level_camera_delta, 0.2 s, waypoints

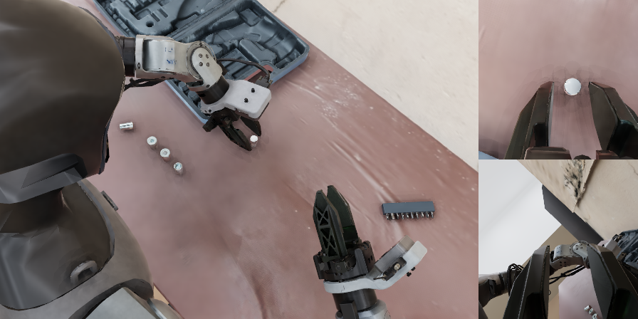R 103 513 210, -27 -40 87, 51 71 48, 27. L 21 689 389, 53 78 -34, -52 -1 -85, 28. Camera 710, 0 89 45, 100 0 0

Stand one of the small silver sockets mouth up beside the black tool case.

R500500500500500500502 L500500500500500500496
